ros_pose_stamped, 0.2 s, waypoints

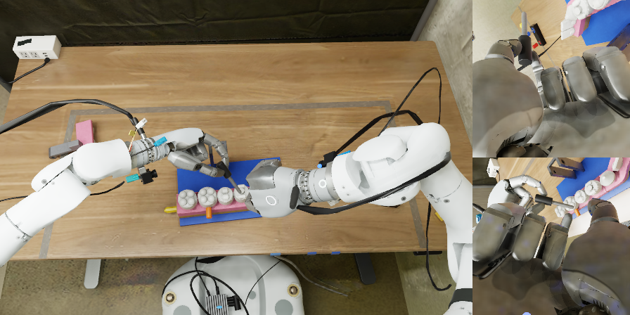R 370 -81 309, 63 -2 -78, 1 -100 3, 29, tips -64 -145 227, -60 -183 228, -31 -146 129, -10 -149 126, 9 -156 117. L 434 8 271, -54 -70 -47, 83 -32 -47, 14, tips -47 153 215, -47 177 217, -20 149 122, 1 151 118, 20 157 110. Camera 107 0 1036, 42 -2 -91, -6 -100 0
right_pose: {position: {x: 0.3696, y: -0.0807, z: 0.3093}, orientation: {x: 0.943, y: 0.007, z: 0.331, w: 0.013}}
right_gripper: {position: 0.0287}
right_thumb: {thumb_x: -0.0637, thumb_y: -0.1452, thumb_z: 0.2270}
right_index: {index_x: -0.0597, index_y: -0.1826, index_z: 0.2278}
right_middle: {middle_x: -0.0306, middle_y: -0.1463, middle_z: 0.1291}
right_ring: {ring_x: -0.0099, ring_y: -0.1488, ring_z: 0.1258}
right_little: {little_x: 0.0093, little_y: -0.1556, little_z: 0.1174}
left_pose: {position: {x: 0.4343, y: 0.0084, z: 0.2707}, orientation: {x: 0.634, y: 0.578, z: -0.506, w: 0.092}}
left_gripper: {position: 0.0139}
left_thumb: {thumb_x: -0.0469, thumb_y: 0.1529, thumb_z: 0.2151}
left_index: {index_x: -0.0474, index_y: 0.1770, index_z: 0.2174}
left_middle: {middle_x: -0.0199, middle_y: 0.1495, middle_z: 0.1216}
left_ring: {ring_x: 0.0009, ring_y: 0.1513, ring_z: 0.1180}
left_little: {little_x: 0.0201, little_y: 0.1572, little_z: 0.1098}

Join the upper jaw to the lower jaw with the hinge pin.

right_pose: {position: {x: 0.3666, y: -0.0621, z: 0.3043}, orientation: {x: 0.897, y: 0.080, z: 0.431, w: 0.057}}
right_gripper: {position: 0.0313}
right_thumb: {thumb_x: -0.0633, thumb_y: -0.1460, thumb_z: 0.2267}
right_index: {index_x: -0.0594, index_y: -0.1820, index_z: 0.2276}
right_ring: {ring_x: -0.0100, ring_y: -0.1489, ring_z: 0.1256}
left_pose: {position: {x: 0.4342, y: 0.0082, z: 0.2707}, orientation: {x: 0.633, y: 0.578, z: -0.506, w: 0.091}}
left_gripper: {position: 0.0000}
